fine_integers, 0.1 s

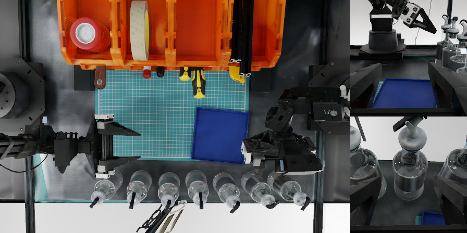R -182 -229 175, -85 -2 -53, -4 100 2, 55. L -118 97 178, 1 -98 21, -100 -1 0, 47. Camera -1 4 866, -7 0 -100, 1 -100 0
-18246,-22861,17456,535,-21277,38,5491,-11756,9652,17828,10557,-10496,13101,4676

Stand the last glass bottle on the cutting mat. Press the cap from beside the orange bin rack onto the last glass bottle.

done
